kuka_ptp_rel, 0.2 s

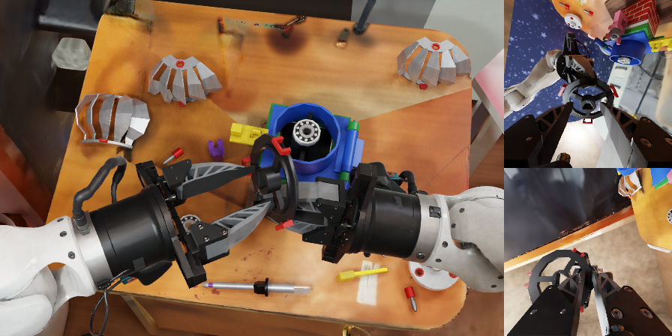R joints -42 -49 -13 -68 138 43 58, 352 -7 213, 15 97 17, -35 21 -91, 13. L joints 20 -33 35 -103 105 39 14, 355 14 254, 40 -91 -9, 88 41 -24, 45. Camera 95 19 924, 39 -1 -92, -2 -100 0

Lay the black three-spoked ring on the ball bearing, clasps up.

R: GRIP(0.0)
L: PTP_REL {A1 0.80, A2 -0.05, A3 -1.23, A4 0.12, A5 0.30, A6 -0.64, A7 -0.17}
L: GRIP(45.0)
